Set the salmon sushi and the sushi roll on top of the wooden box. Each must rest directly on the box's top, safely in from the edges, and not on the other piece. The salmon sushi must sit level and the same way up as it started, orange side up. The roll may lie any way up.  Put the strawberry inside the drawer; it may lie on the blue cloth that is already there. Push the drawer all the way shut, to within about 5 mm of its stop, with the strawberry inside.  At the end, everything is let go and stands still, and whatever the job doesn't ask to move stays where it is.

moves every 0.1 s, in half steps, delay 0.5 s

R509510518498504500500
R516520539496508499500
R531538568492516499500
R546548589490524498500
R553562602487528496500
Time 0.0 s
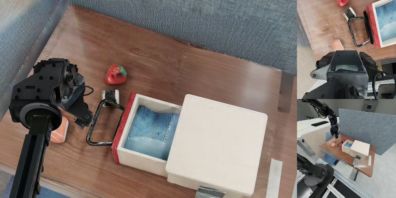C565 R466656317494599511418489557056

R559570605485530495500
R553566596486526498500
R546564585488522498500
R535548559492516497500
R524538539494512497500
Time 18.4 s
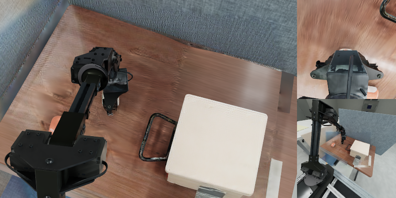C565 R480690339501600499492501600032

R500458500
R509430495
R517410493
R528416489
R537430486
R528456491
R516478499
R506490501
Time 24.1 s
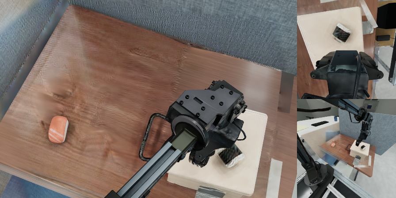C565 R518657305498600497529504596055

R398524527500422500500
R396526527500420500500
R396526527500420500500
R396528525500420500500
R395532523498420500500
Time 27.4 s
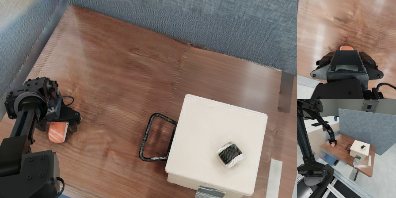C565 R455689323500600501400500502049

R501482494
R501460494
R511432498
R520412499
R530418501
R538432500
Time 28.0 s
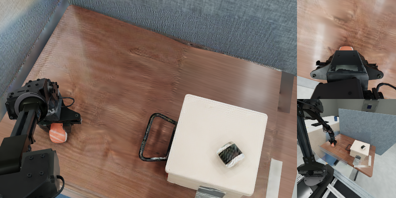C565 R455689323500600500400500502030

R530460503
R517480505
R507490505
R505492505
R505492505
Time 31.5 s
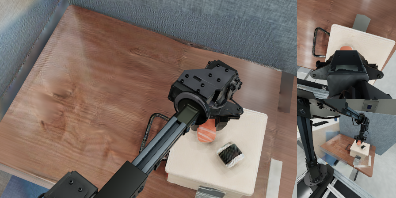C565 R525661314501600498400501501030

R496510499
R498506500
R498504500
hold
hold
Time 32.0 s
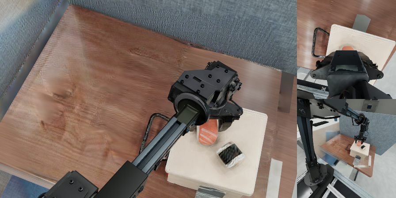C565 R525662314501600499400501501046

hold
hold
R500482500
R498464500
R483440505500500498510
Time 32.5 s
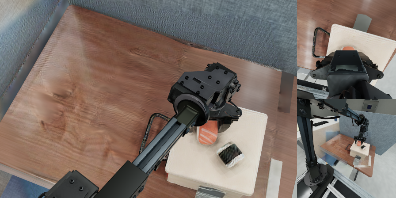C565 R525663314501600498400501501046

R468422509502500498510
R453420512505500497506
R442430517
R449450514
R463464512
R480476509
R491486505
R496490501
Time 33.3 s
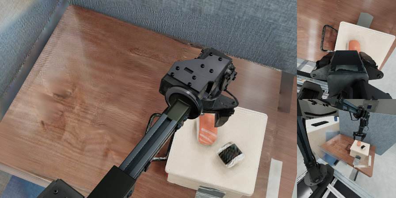C565 R520652313499600496400499502055

R496490501
R496490501
R496492501
R498492502
R498496502
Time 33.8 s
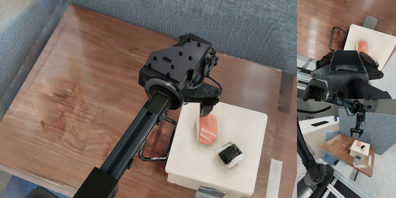C565 R515647315500600497400500501055

hold
hold
hold
hold
hold
hold
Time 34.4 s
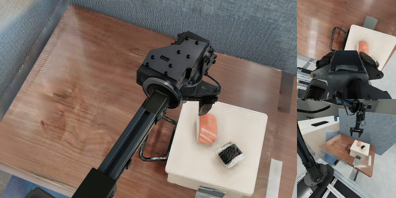C565 R514646315500600498400500501055

hold
hold
hold
hold
hold
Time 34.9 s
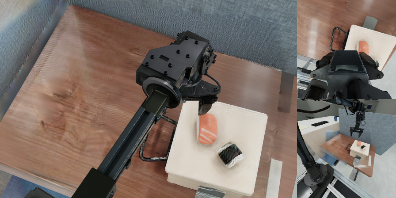C565 R514646315500600498400500501055

hold
hold
hold
hold
hold
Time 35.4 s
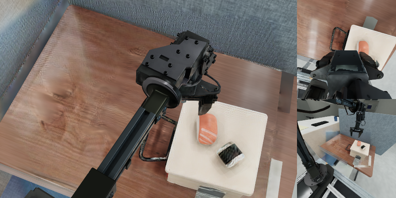C565 R514646315500600498400500501055

done
